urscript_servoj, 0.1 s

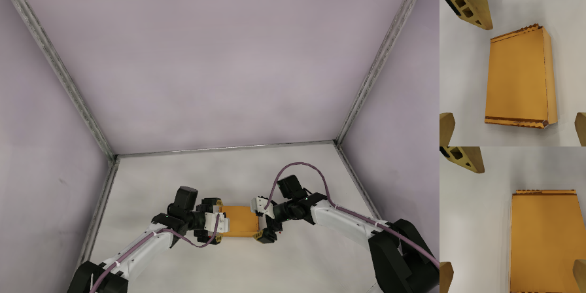R joints 22 97 59 -23 -44 -52, 302 -58 111, 5 77 -64, 100 -8 -1, 90. L joints -25 89 53 -14 31 70, 313 63 126, 27 -70 -66, -88 9 -46, 90. Camera -41 63 884, 68 -2 -73, -7 -100 -3
servoj([0.3888, 1.6923, 1.0217, -0.3994, -0.7679, -0.9051]) # right
rq_move(7) # right
servoj([-0.4364, 1.5570, 0.9229, -0.2453, 0.5409, 1.2243]) # left
rq_move(10) # left

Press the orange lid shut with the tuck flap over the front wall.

servoj([0.3355, 1.6509, 1.0395, -0.5115, -0.7932, -0.9704]) # right
rq_move(8) # right
servoj([-0.3762, 1.5184, 0.9460, -0.3432, 0.5756, 1.2833]) # left
rq_move(8) # left
